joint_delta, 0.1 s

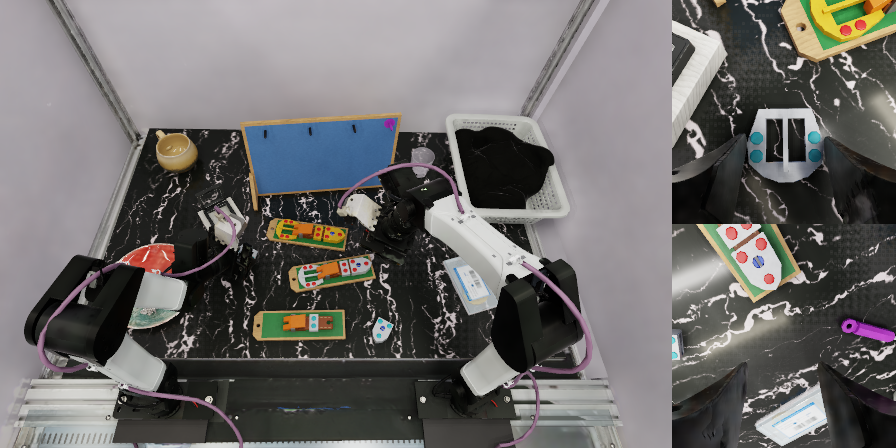R joints 25 93 74 -54 -10 -46, 298 -161 127, 19 28 -94, 94 -32 10, 54. L joints -12 93 22 39 16 10, 336 194 19, 74 -43 -52, -51 -86 0, 61. Camera -124 -21 889, 54 -2 -84, 0 -100 2

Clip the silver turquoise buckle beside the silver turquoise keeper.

R502500497509494500496 L500500500500500500489
